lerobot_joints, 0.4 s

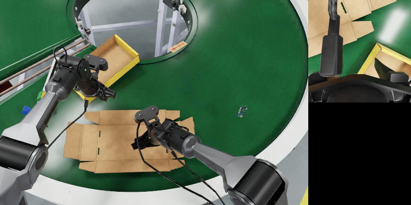R joints 42 105 -65 -9 36 24, 305 -41 40, 31 14 -94, -44 90 -1, 82. L joints -18 118 -102 -4 68 5, 436 152 104, 19 -11 -98, 36 93 -4, 63. Camera -2 2 850, 48 -6 -88, -2 -100 5
{"right_j1.pos": 41.8, "right_j2.pos": 104.6, "right_j3.pos": -64.5, "right_j4.pos": -9.3, "right_j5.pos": 35.6, "right_j6.pos": 24.1, "right_grip.pos": 99, "left_j1.pos": -18.5, "left_j2.pos": 117.8, "left_j3.pos": -102.1, "left_j4.pos": -3.6, "left_j5.pos": 67.7, "left_j6.pos": 4.5, "left_grip.pos": 76}

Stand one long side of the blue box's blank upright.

{"right_j1.pos": 41.9, "right_j2.pos": 102.5, "right_j3.pos": -64.0, "right_j4.pos": -12.1, "right_j5.pos": 32.1, "right_j6.pos": 24.4, "right_grip.pos": 100, "left_j1.pos": -18.6, "left_j2.pos": 116.9, "left_j3.pos": -99.1, "left_j4.pos": -12.9, "left_j5.pos": 65.2, "left_j6.pos": 26.7, "left_grip.pos": 77}
